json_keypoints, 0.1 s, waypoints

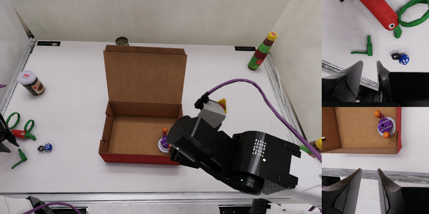R 167 -61 201, 59 24 -77, -11 -92 -37, 28. L 223 463 68, 9 7 -99, 65 -76 1, 27. Camera -1 5 702, 51 -4 -86, -2 -100 4
{"right": {"points": [96.6, -90.0, 293.7, 169.7, -39.4, 209.7, 164.3, -83.3, 192.0]}, "left": {"points": [212.4, 454.9, 187.6, 238.7, 445.4, 68.6, 208.1, 480.6, 68.1]}}

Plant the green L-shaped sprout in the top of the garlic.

{"right": {"points": [97.2, -90.0, 294.3, 169.6, -39.2, 209.6, 164.2, -83.4, 192.1]}, "left": {"points": [212.4, 458.4, 180.2, 239.7, 451.9, 61.3, 209.6, 486.4, 61.4]}}
